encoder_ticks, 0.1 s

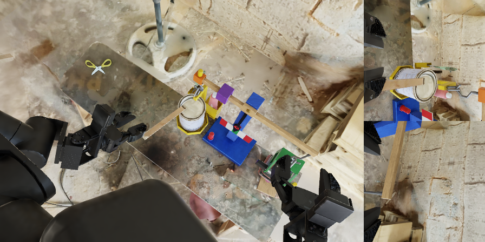R joints -16 -71 53 -138 -64 3 -50, 443 -171 370, 90 20 -38, 22 -98 0, 82. L joints 26 95 -45 -134 63 -27 45, 292 308 246, 76 -6 -64, -8 -100 0, 32. Camera 148 18 995, 29 21 -93, 58 -81 0
1863,1237,2651,474,1325,2085,1482,82,2346,3124,1534,527,2767,1739,2561,32

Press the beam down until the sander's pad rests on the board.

1860,1231,2643,456,1335,2071,1474,82,2346,3124,1534,527,2767,1739,2561,32
